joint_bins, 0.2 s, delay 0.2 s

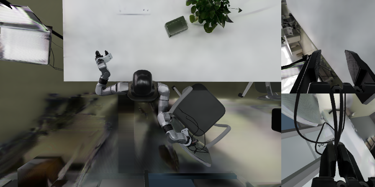R joints 86 -9 -125 47 -70 -74 32, -383 -347 304, -44 -71 -55, 54 -70 48, 4. L joints 6 60 22 -41 48 45 -74, 259 332 155, 68 34 -65, -60 -25 -76, 41. Camera -4 17 1333, -3 0 -100, 0 -100 0

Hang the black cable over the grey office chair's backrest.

128 135 146 144 100 149 94 0 128 128 128 128 128 128 128 128
